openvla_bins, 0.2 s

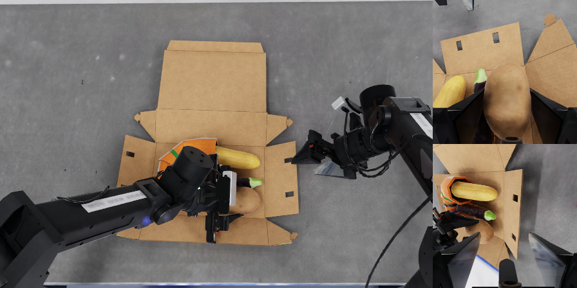R 183 45 827, -63 34 70, 77 33 54, 65. L 46 117 850, 71 16 68, -4 98 -19, 56. Camera 848, -1 -46 -89

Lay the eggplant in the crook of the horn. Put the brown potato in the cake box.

128 128 128 128 128 128 191 127 128 130 128 127 128 60
